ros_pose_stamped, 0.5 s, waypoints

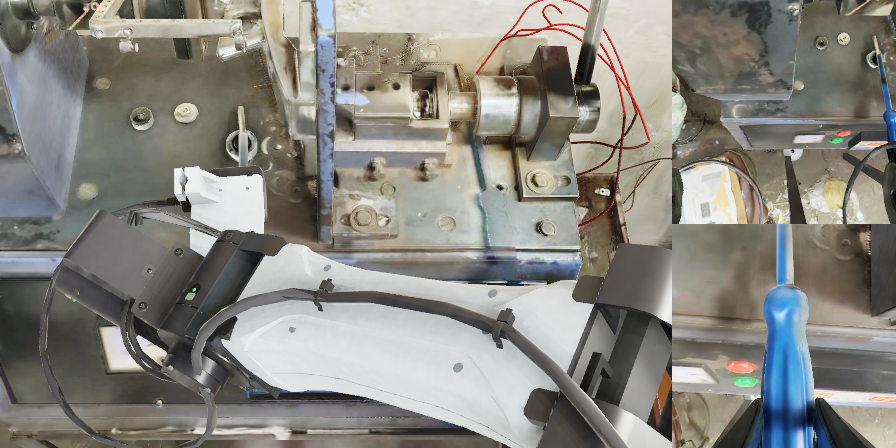R 253 83 385, 53 0 -85, 8 -100 5, 24. L 276 277 629, 46 1 -89, 2 -100 0, 98. Camera 3 17 1019, 43 -2 -90, 0 -100 2
right_pose: {position: {x: 0.2535, y: 0.0828, z: 0.3852}, orientation: {x: 0.960, y: 0.047, z: 0.276, w: 0.014}}
right_gripper: {position: 0.0245}
left_pose: {position: {x: 0.2757, y: 0.2766, z: 0.6294}, orientation: {x: -0.972, y: -0.007, z: -0.234, w: 0.003}}
left_gripper: {position: 0.0982}

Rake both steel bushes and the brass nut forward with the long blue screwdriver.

right_pose: {position: {x: 0.2143, y: 0.0776, z: 0.3832}, orientation: {x: 0.964, y: 0.042, z: 0.262, w: -0.005}}
right_gripper: {position: 0.0000}
